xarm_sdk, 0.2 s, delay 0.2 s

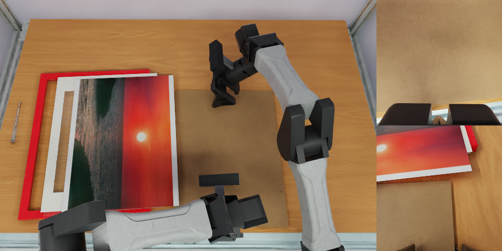R 480 -92 17, -8 71 -70, 99 0 -12, 71. L 77 -106 23, 17 -21 -96, 1 -98 22, 0. Camera 18 5 843, 40 -1 -92, 0 -100 2
right.set_servo_cartesian([480.3, -92.2, 17.4, -170.3, -45.0, 83.1])
right.set_gripper_position(815)
left.set_servo_cartesian([76.7, -105.8, 23.1, 167.3, -9.4, 2.5])
left.set_gripper_position(0)

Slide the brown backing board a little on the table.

right.set_servo_cartesian([481.1, -93.0, 9.4, -169.7, -44.9, 82.7])
left.set_servo_cartesian([78.9, -103.3, 14.1, 167.4, -4.5, 1.0])
